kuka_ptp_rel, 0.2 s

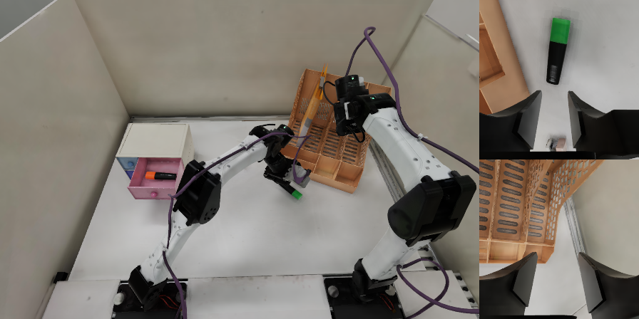R joints 9 98 101 -54 38 0, 416 -344 263, 58 -53 -61, -26 -84 48, 54. L joints -46 140 132 -62 23 82, 361 -113 76, -7 -50 -87, -76 59 -28, 38. Camera -124 53 795, 62 -2 -78, -3 -100 0

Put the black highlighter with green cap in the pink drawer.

R: GRIP(54.6)
L: PTP_REL {A1 0.13, A2 0.05, A3 0.09, A4 -0.08, A5 0.09, A6 0.26}
L: GRIP(37.3)
